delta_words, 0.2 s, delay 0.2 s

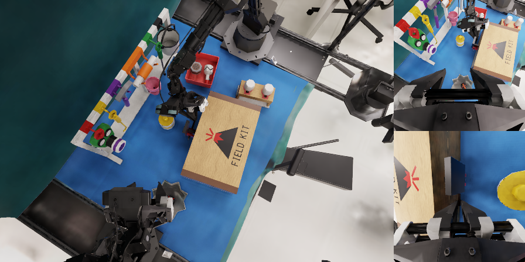R -7 839 271, 32 82 -48, -84 48 26, 5. L -128 609 12, 0 71 71, 100 -1 2, 59. Camera 891, 0 97 25, 100 0 0

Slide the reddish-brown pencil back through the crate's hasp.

R left 4 up 1 near 12 tipaway 0 close 5 L right 0 tipaway 0 open 1
